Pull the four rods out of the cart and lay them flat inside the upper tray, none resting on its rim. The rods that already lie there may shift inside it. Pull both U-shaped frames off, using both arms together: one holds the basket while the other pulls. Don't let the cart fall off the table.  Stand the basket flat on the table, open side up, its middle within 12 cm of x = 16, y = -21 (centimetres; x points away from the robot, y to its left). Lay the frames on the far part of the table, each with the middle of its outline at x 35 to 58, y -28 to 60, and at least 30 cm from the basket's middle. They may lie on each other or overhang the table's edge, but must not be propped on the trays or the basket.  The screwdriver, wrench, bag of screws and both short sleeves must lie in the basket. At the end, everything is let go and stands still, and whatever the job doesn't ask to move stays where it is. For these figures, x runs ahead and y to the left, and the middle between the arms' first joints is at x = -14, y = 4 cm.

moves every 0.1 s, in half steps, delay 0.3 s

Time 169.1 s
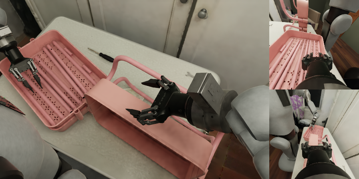C563 R500625308434561543549492587085e551529202 L407686343544566439433479429033e325569356

R497550490495506504500 L601482561502496496500
R499558493497504502500e519536508 L603488567503496498500e556536542
R500562497e522540516 L607490569503496498500e559542540
R501562502 L609492565502494496500
R500548500 L607494556503494498500
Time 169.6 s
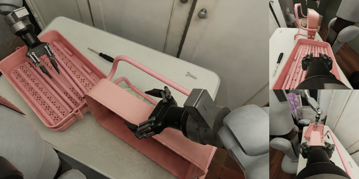C563 R499635304434561543554499584101e553532202 L428676354547566441434482427033e332570362

R502534499 L606494551
R504516502 L612492542502496496500
R504506502 L612494536e578536525
R502500503 L614496525e580538521
L618496517502496499500
